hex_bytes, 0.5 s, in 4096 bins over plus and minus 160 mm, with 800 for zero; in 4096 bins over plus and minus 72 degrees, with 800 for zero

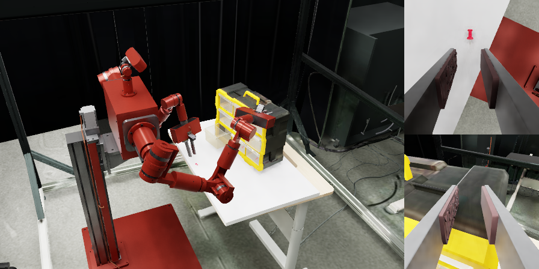R 308 937 1544, 57 31 76, 80 0 -60, 22. L -53 1206 1591, 22 95 -22, -71 -1 -71, 23. Camera 1263, 0 56 83, 100 0 0

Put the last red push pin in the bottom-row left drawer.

800800800800800800C268C080A96F800801801C1F
